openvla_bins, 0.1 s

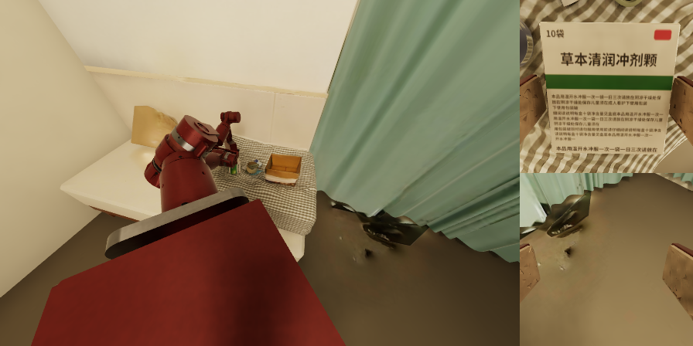R 696 560 375, 69 14 71, 48 65 -59, 74. L -181 -90 999, 9 82 57, 46 47 -75, 74. Base. Head 63 45. Camera 794, 2 -68 -73

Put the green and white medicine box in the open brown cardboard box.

128 128 128 128 128 128 255 128 129 129 128 128 128 255 128 128 128 128 128
